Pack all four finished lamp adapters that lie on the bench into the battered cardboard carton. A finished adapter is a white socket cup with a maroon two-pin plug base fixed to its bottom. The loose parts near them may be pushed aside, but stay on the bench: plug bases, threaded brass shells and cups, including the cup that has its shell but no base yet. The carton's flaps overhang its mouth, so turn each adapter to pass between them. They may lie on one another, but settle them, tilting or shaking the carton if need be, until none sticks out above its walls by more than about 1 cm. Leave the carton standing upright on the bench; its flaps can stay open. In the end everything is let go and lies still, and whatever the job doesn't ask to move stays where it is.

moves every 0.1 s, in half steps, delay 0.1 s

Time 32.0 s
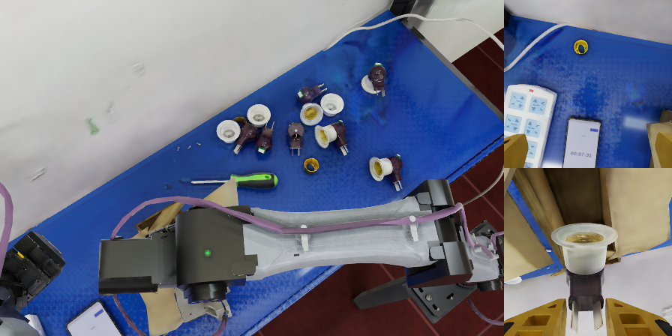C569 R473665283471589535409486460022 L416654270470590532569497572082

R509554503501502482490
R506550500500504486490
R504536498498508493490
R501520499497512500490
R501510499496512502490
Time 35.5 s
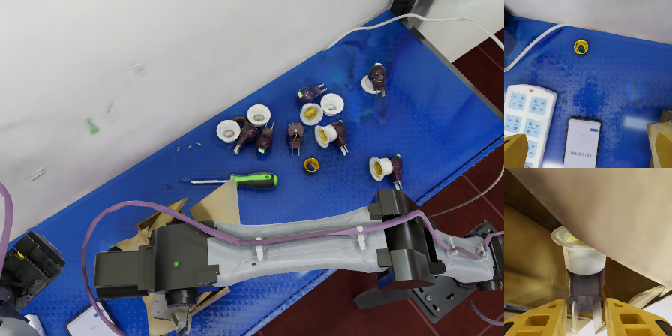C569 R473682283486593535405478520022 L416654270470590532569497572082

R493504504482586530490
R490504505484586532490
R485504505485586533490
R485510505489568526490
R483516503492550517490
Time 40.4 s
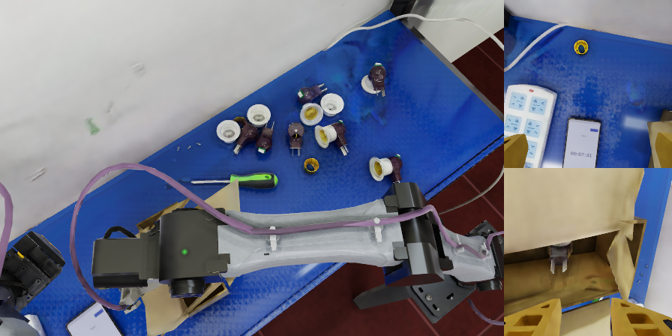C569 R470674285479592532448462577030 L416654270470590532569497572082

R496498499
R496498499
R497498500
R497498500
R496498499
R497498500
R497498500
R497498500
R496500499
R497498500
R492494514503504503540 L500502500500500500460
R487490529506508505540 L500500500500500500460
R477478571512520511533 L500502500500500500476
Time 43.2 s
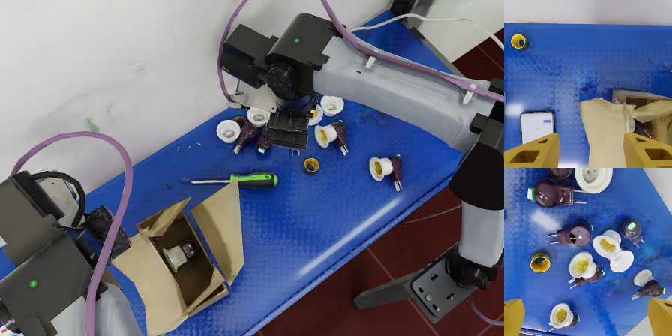C569 R521672342514596525525472592082 L444654285478591536581497558039

R547554523489578547500 L643518465484510491500
R545554526493578551500 L635516457483510492500
R543556527497576552500 L602514453486504495500
R540558530499574554500 L574514454486502495500
R526556528501560548500 L541514456487496496500
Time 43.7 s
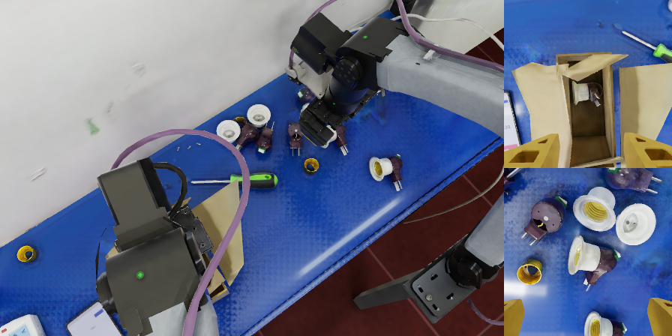C569 R539683347500599515574490567082 L469655286485593534588496547039

R515554525504548542500 L523512461489496497500
R492538520505530530500 L517510464489496497500
R482526516505516521500 L517508464490498499500
R476510516505506515500 L519508466490498499500
R483508509502502510500 L517508467490498499500
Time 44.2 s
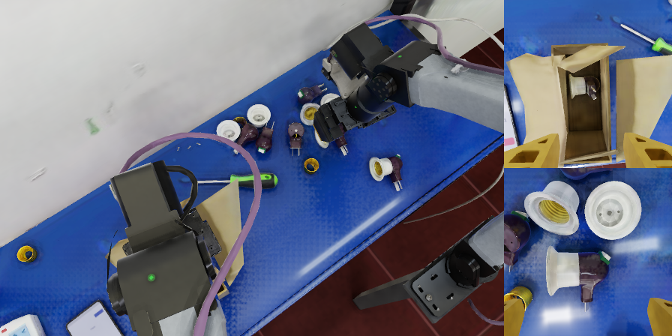C569 R545691350486597518589504545082 L471656285485593533587496549039

R489508503 L519508466491498497500
R494508500 L517508467491498497500
R496508499 L517508467491500497500
R499510499 L517508467491500497500
R499510499 L517508467491500497500
R499510499 L517508467491500497500
R497510497 L517508467491500497500
R497510497 L517508467491500497500
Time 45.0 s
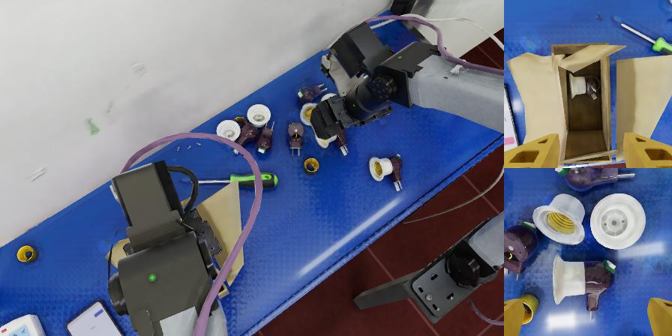C569 R543691351483597520589507544082 L471656285485593533587497549039

R499508499 L515504473491500497500
R499508499 L511502483493500499500
R499508499 L505504491
R499508499 L503502494
R499508499
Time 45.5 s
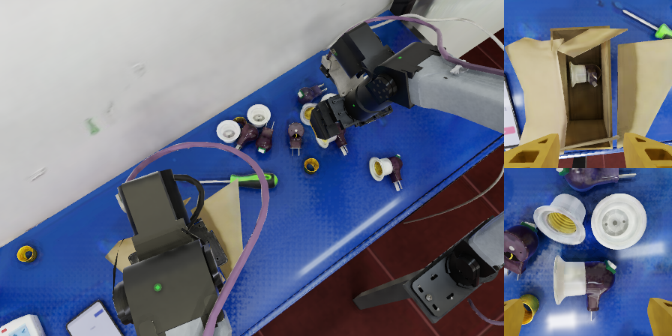C569 R543691351483597520589507544082 L473656281486594530587497549039

R499508499
R499508499
R499508499
R500508497
R501508499
R501508499
R501508499
R501508499
R503520494
R504532490496500496500
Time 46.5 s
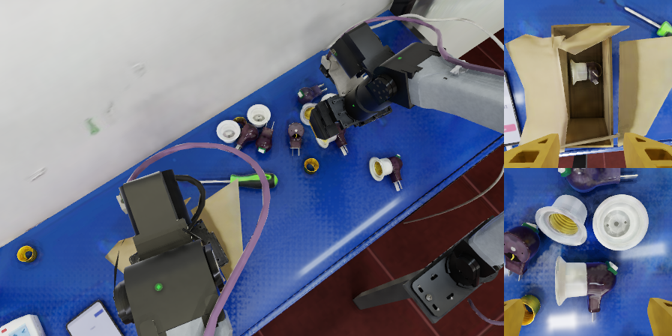C569 R543691351482596520589508544082 L473657281486595529587498549039

R505558483491502495500
R502576483491502495500
R500580489491502495500
R497570494494502497500
R490552505
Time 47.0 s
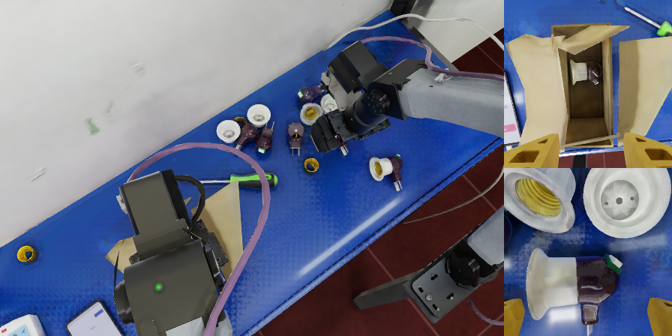C569 R545702348485598515590507542082 L473657281486595529587498549039

R487542507
R490536505
R493530502
R496522499
R497520497
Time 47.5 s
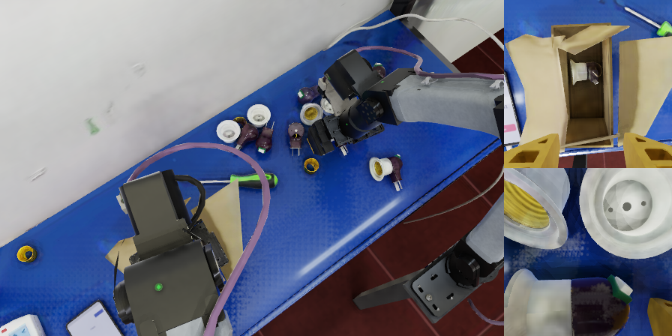C569 R544707349484597517590508542082 L473657281486595529587498549039

R501520493
R503520491496498496500
R496506499499500499500
R490490507503500503500
R492492506
R492492506
R492492506
R493494504
R493494504
R493492504
R493494504
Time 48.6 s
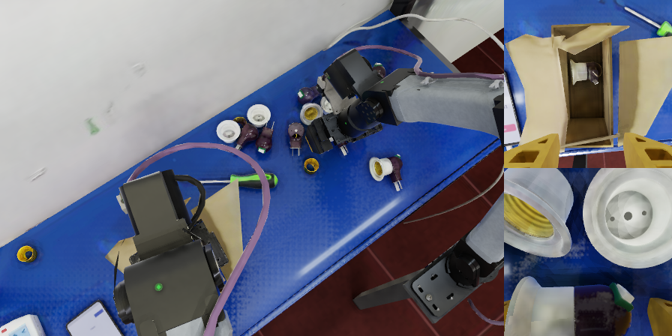C569 R543707350483597518590508542082 L473657281486595529587498549039

R493494504
R493494504
R493494504
R493494504
R493494504
R493494504
R495494506501500501460
R495494506501500501460
R495494506503498500460
R500498500500498497460
R501498501500500497460
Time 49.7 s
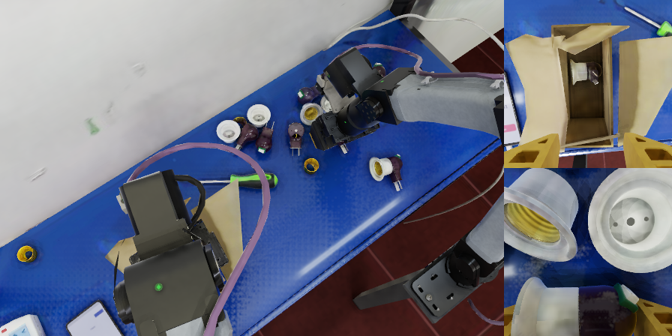C569 R542706350481596519590510542057 L473657281486595529587498549039

R501498501500500497460
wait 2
R501492501 L502500507504498498500
R501486499 L505498513506498497500
R504456496 L508496527511498491500
R510426490 L512492539515496487500
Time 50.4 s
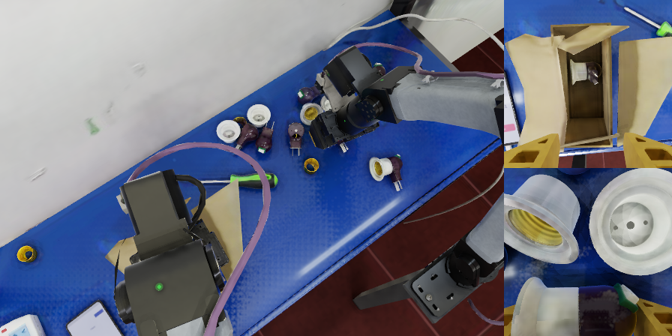C569 R542705351481596519590510542057 L473657281486595529587498550039

R508388486500500500490 L517486560522496480500
R507362481500502503490 L524482580530496474500
R487374474488512510490 L530476600536496468500
R468402464474522516490 L536470608540496463500
R435440452453536524490 L539462613543498461500
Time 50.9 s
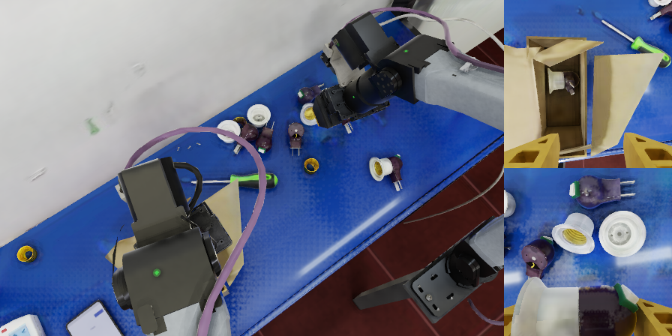C569 R540683352477595522591513539057 L476655288496593537584483552039

R412464445439544530490 L540458615545500458500
R395478442426552532490 L540458609543502458500
R392486439419554531490 L540458604540502461500
R393480435414556527490 L537462595534504464500
R392472434413556525490 L532466585532506469500
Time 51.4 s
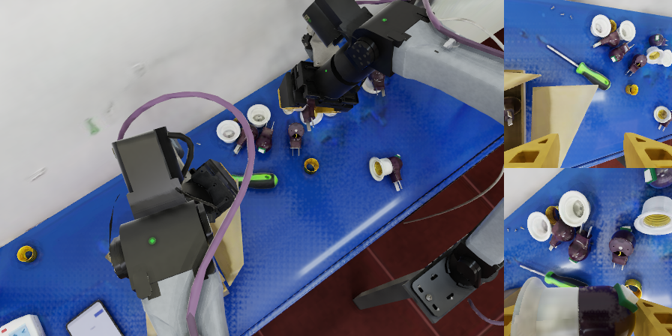C569 R521673347459591502591540506057 L483651303514583553575456549039

R395468431409554518490 L526476577528506474500
R400468428404552514490 L522482570525508479500
R412470428405546507490 L517488563521508484500
R422472429407540503490 L513490556519508488500
R444478439422530498490 L508490549518506490500
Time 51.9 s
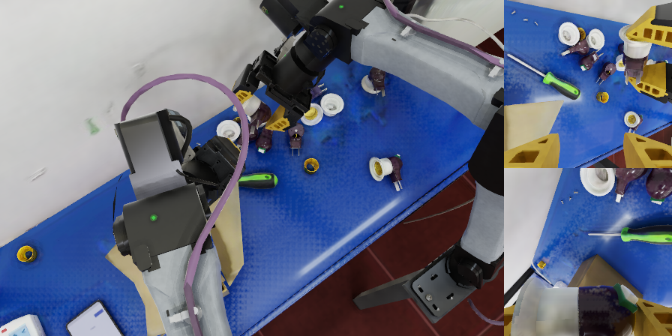C569 R500666339443579477579545458057 L486651312525577559570443544039

R462488450436522495490 L507486545518506492500
R482498464456514494490 L505488538517506494500
R492506473470506494490 L505490532514506494500
R498510479479502494490 L505490530513506495500
R500512483483500495490 L505492527511506497500
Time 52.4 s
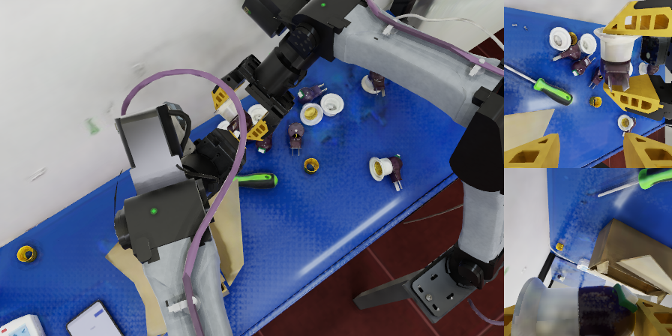C569 R494662333438571465572533439057 L487651315527574562569440542039

R500512483486498495490 L503492520508504497500
R498514484487498496490 L503490511507502498500
R500514486487498496490 L502490510507502498500
R498514484487498496490 L502490510508502500500
R500514486487496496490 L503490511508502500500
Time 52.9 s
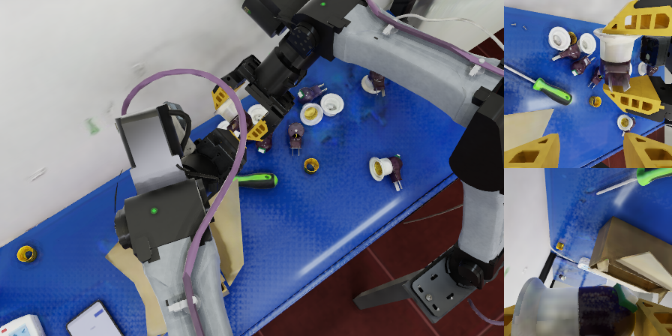C569 R494662333439570464572531438057 L487651315527574562568440542039

R500514486489496497490 L503490511508502500500
R498514484489496497490 L502490510508502500500
R500514486489496497490 L502490510508502500500
R500514486489496497490 L500490511508502500500
R500514486489496497490 L500490511508502500500
R500514486489496497490 L500490511508502500500
R500514486490496496490 L502490510508502500500
R500512489491498497490 L500490511508502500500
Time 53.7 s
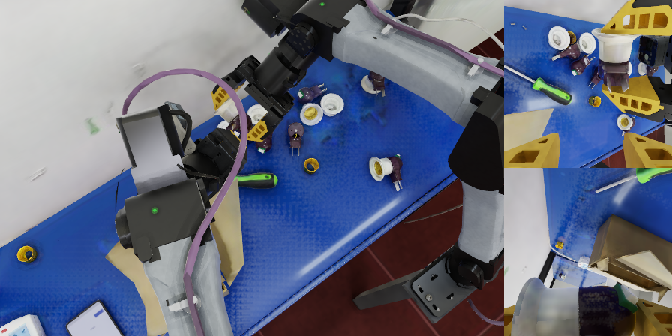C569 R494662333439570463572530437057 L487651315527574561568440542039

R500508492494498497490 L500490511508502500500
R500502492 L502490510508502500500
R500502492 L502490510508502500500
R500502492 L500490511508502500500
R501502493 L502490510508502500500
R501502493 L500490511508502500500
R500502494 L500490511508502500500
R501502496 L500490511508502500500
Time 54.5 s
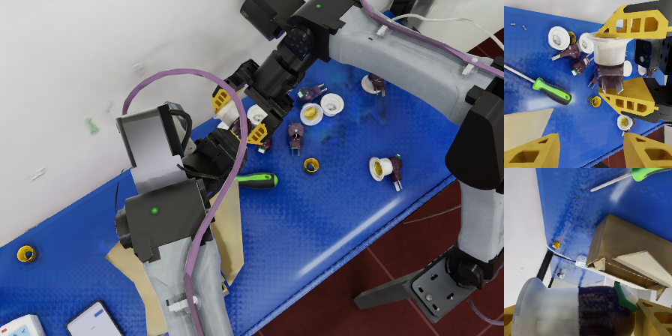C569 R494663332440570461573528437057 L487651315527574561568440542039

R501502496 L502490510508502500500
R500502497 L500490511508502500500
R500502497 L500492508506502500500
R498502496 L502492507506502500500
R500502497 L502492507506502500500
R500502497 L502492507506502500500
R500502497 L502492507506502500500
R500502497 L502492507506502500500
R500502497 L502492507
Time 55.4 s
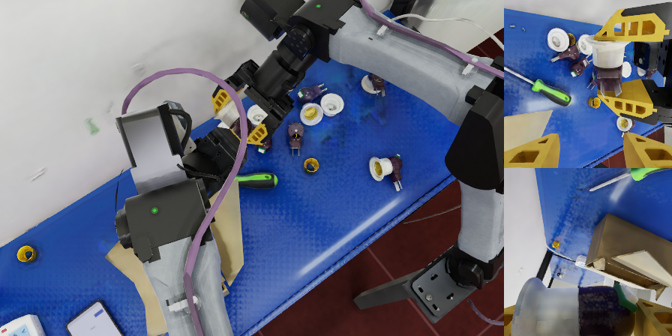C569 R494663332440570461573528437057 L487650315527573562569440541039

R500502497 L502494507
L502496504
L503496503
L503496503
L504498501
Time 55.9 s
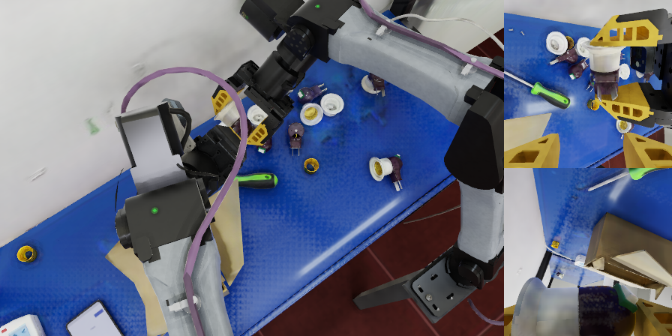C569 R494664331440569460573527437057 L487650316527573563569440540039

L504498501
L503498503
L504498501
L504498501
L504498501
L504498501
L503498500
L504500504501502499508
L503502508501502499508
L506510520500502497500
L509516531
L511526541500502494500
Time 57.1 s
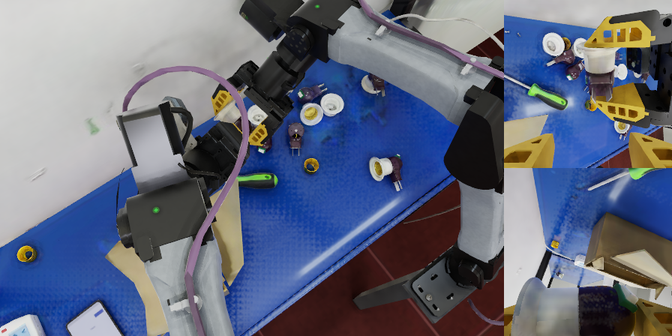C569 R494664331440569460573527437057 L488649317528572564569439538046

L510532548498500493500
L507528551500500494500
L508524549500500494500
L505516541
L502510532
